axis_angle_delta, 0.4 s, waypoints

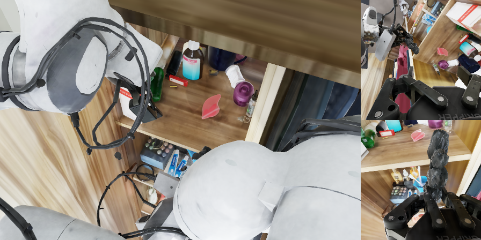R 291 61 -24, 87 -9 -49, -17 -98 -14, 25. L 303 152 301, 28 -26 -92, 91 38 17, 88. Camera -105 6 835, 56 13 -82, 22 -98 0

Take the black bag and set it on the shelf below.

right position: -0.6 -0.1 -1.3; rotation: -0.20 0.67 0.71 1.4; gripper: 0.0
left position: -0.9 3.2 7.0; rotation: 0.39 -0.68 0.62 5.7; gripper: 8.8
